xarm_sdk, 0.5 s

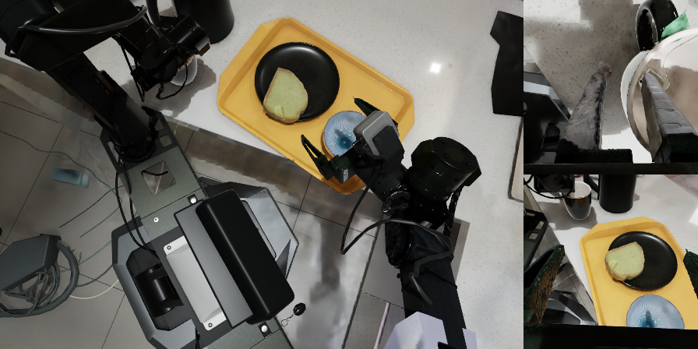R 307 102 266, -9 94 -31, 99 11 3, 100. L 103 442 75, -5 50 -86, 98 18 5, 30. Camera 112 -12 812, 10 18 -98, 87 -49 0
right.set_servo_cartesian([307.5, 102.2, 265.8, 175.4, -71.6, 100.4])
right.set_gripper_position(842)
left.set_servo_cartesian([103.3, 442.3, 74.5, 177.0, -30.4, 101.8])
left.set_gripper_position(250)

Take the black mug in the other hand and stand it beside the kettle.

right.set_servo_cartesian([308.1, 102.2, 249.3, 179.6, -69.6, 95.8])
right.set_gripper_position(847)
left.set_servo_cartesian([107.5, 418.8, 136.2, 176.9, -30.2, 101.5])
left.set_gripper_position(306)
